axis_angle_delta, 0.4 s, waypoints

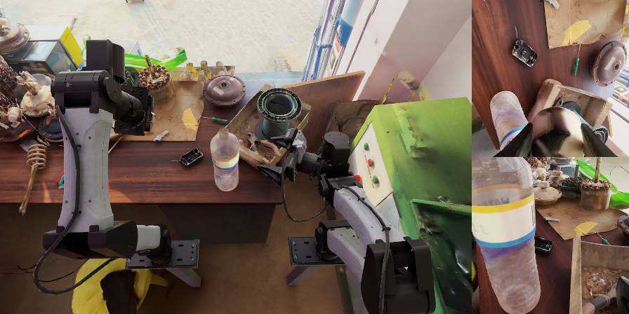R 229 -79 177, 41 89 -18, 91 -42 -3, 98. L 252 223 324, 47 -11 -88, 87 -12 48, 32. Camera -180 6 852, 51 1 -86, -2 -100 -2

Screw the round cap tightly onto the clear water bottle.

right position: -2.0 1.9 -1.3; rotation: 0.39 -0.09 0.92 8.5
left position: -0.6 -0.3 2.4; rotation: -0.46 -0.31 0.83 10.4; gripper: 0.0
